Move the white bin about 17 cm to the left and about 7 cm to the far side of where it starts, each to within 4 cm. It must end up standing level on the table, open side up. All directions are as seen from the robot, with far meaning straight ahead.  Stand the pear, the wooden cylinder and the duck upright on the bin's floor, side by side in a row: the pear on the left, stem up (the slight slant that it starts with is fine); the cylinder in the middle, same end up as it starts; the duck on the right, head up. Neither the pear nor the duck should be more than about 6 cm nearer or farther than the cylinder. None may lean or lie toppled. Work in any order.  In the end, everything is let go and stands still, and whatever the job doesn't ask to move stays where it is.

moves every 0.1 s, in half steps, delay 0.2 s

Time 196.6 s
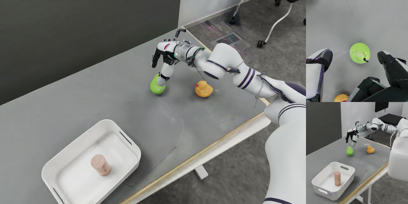C558 R504662384469594484475508596083e587617322

hold
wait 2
R499518498
R499534498
R502562499
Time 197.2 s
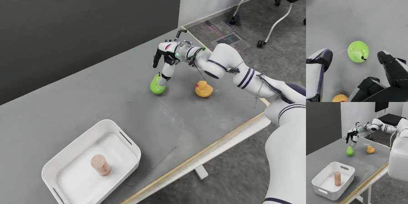C558 R504663385469594484474508596083e587619321

R502578499
R501580496
R501570496
R499548498
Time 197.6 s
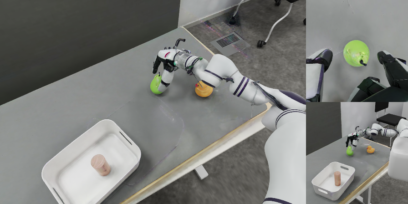C558 R504676385469594484475508596083e585624318

R501536497e486530479
R502518499498500501460e488524483
R499508496497502503460
R499502498499500503460
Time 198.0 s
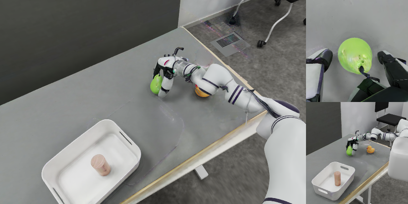C558 R504683385469594484474508596075e583628315

R499502498500500500460
R502502499500500500460
R502502499499500498460
R499482498499500498460
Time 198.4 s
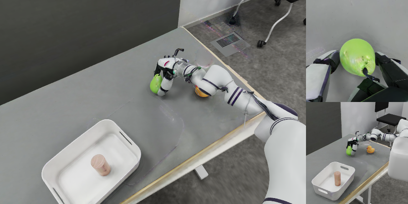C558 R504683385468593484474508596057e583629314

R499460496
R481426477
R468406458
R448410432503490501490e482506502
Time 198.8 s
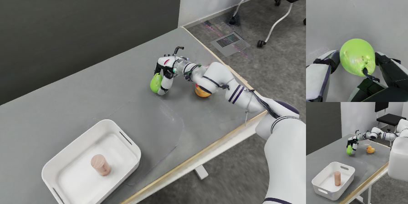C558 R503677383470594482475510596057e583628315

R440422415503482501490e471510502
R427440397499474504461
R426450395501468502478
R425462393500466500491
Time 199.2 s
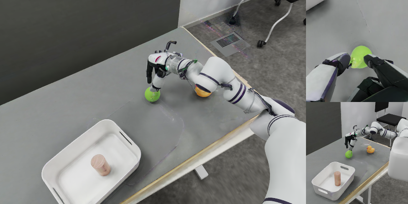C558 R492661367471594480464508593011e579628316

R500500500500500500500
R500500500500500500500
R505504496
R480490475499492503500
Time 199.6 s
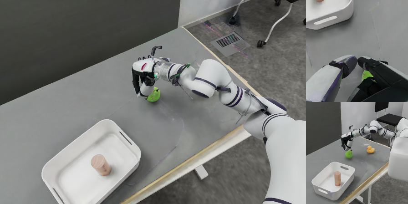C558 R487660359475594478457509590000e576628318

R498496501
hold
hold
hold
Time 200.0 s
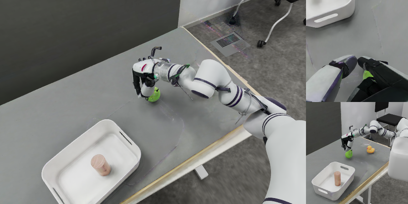C558 R485658356475594477453509588000e576627319

R500492517506492498540
R501488533511482494540
R504482545520468491540
R504480547527456486540
R502476548529454487540
R503476550528454488540
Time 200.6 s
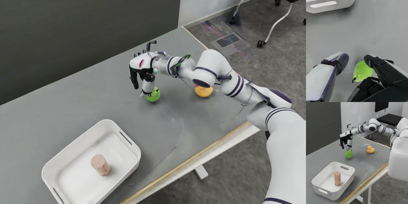C558 R486657362488598486434503575038e578621323

R506476547526454489537
R507474544524456489527
R520474531524456489517
R530478519523456487511
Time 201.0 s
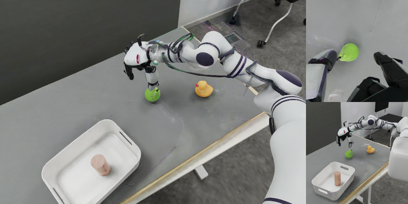C558 R487653372501600507411498546075e580611328

R539496514522454486507
R538508512522454486506
R530530506521458486505
R520544501519462487500
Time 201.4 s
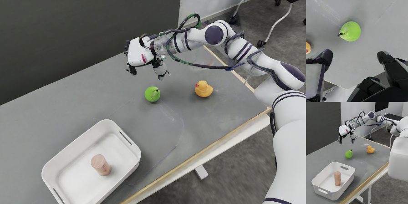C558 R494651376506596529401503512082e579608329

R509550495507478491500
R504546492499494496500
R501526496
R501512497
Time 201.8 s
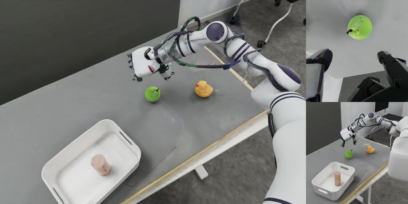C558 R496659376506592538400508495083e578610329

hold
hold
hold
hold
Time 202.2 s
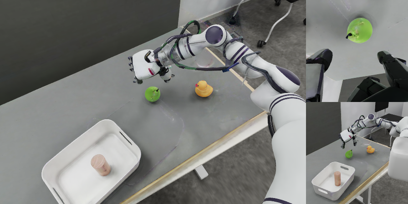C558 R496661376506592538400508495083e578612328

R497518499
R499534498
R501562496
R500580494
R499580492
R499570492
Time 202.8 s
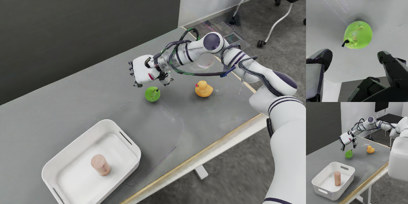C558 R496671376506592539400508495083e577615327

R499548496
R501534496
R499516498499502503460
R499506498498502501460
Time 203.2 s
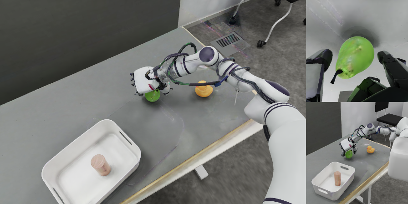C558 R496682376506592538400508495083e575620324

R500500500500500500460
R498500501500500500460
R500500500500500500460
R500500500500500500460
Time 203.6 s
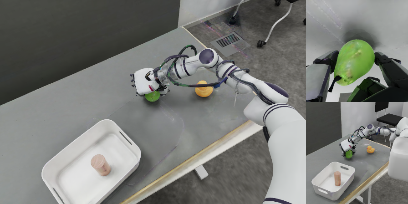C558 R496683376506593537400508496058e575621324

R499484498500500500460
R497470497
R490446491496504499490
R482430481489508500490
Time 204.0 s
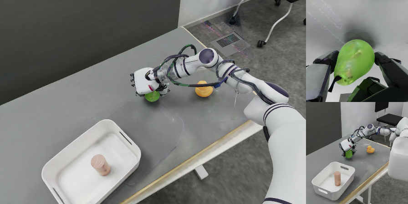C558 R496680375506593536400507496058e575619325

R463420462483514500490
R450422444476520498490
R435430432476518498490
R429438426478518499490
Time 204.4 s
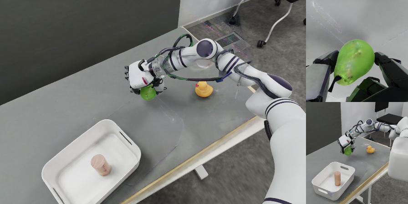C558 R490667365511598518401509508058e574615327

R423454415476520498490e452482515
R422462413476518498490e445486511
R420466414475518501490
R419470410473520501490
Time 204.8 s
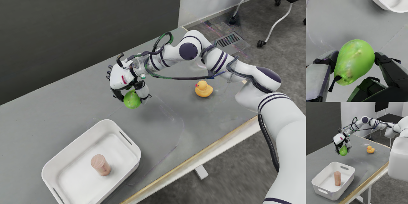C558 R474657346513599491404515524058e563612330

R425480404476518498490
R430484400478516497490
R435484396487508500490
R441486394
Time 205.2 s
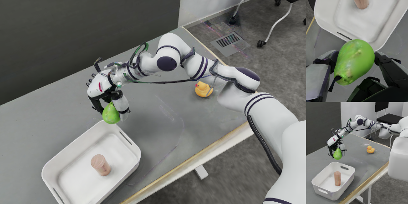C558 R461653329512595472409521534058e551612329

R441486389
R440486387
R440498387
R441514389
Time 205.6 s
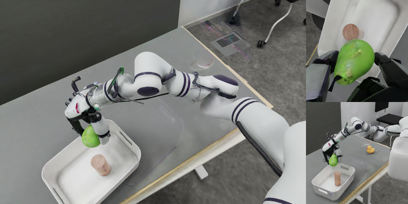C558 R449651308511595470409522536058e538614324

R450548403
R457576416
R475600441
R483606459
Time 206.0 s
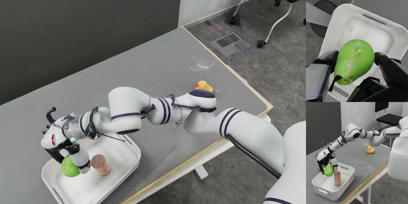C558 R438659289511595471409521535058e528619314

R494596483
R499580490
R499554496
R503540497
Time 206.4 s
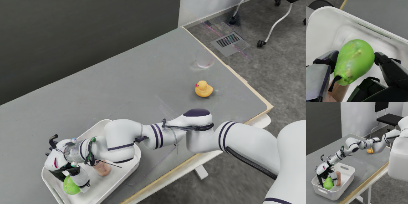C558 R436677284511595471409521535058e528627308

R499518498
R502508499
hold
hold
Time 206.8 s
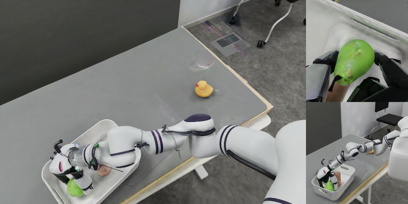C558 R436682284511595471409521535058e529629306

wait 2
R500502500500500500528
R500502500499500498528
R500502500499500498524
R498500501500500500513
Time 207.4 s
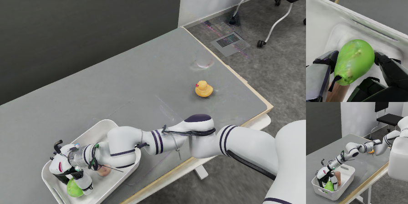C558 R436683284511595471409521534067e529629306

R500500500500500500508
R500500500500500500506
R500500500500500500505
R500500500500500500505
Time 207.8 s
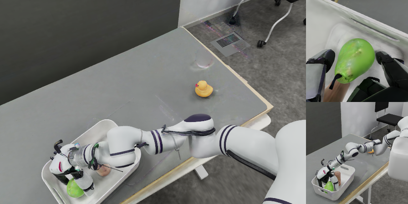C558 R436683284511595471409522534075e529629306

R500478500
R500456500
R511418517501508502500
R525396535502514499500
R552404567506522498500
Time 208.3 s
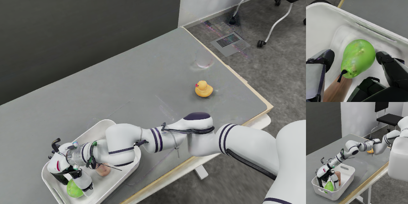C558 R437674284511595470409522536077e529626309

R572422587507528495500
R588452604509534495492
R592466607507534495491
R597484610507534495500
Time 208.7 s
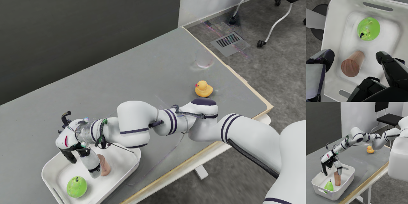C558 R450658299507595471418522553077e533622316

R599492611506536494500
R601498610506536494500
R599496611507536495500
R602498608506534494500
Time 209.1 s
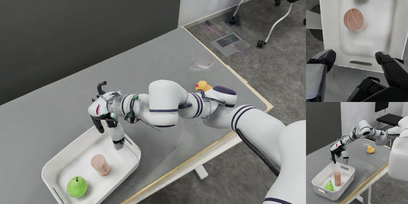C558 R469655320504596473434522572073e546620323

R604498605506534494500
R609496597506536494500
R615496590506536494500
R621498584506534494500
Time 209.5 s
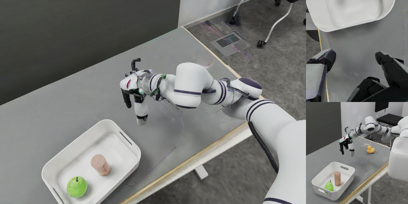C558 R491654343500597477457521588073e565616327

R625500581506534494500
R625502581508534493500
R625504581508534493500e591464482
R626508578506534494500e586458478
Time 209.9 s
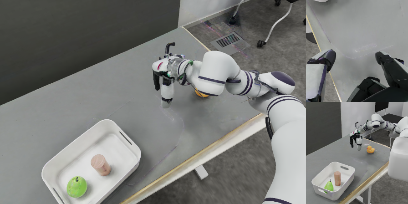C558 R512654357498598481477519596073e581611327

R626514578506536492500
R622522573506530492500
R615526571504524492500
R599536556503512490500
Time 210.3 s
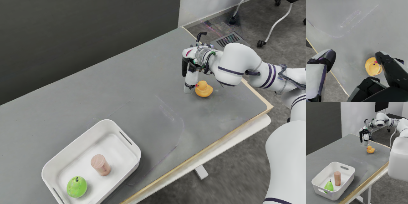C558 R535656372495599485502515599073e595599324

R579544544501504491500e491350503
R550546522502498493500
R533528520504498492500
R500514511
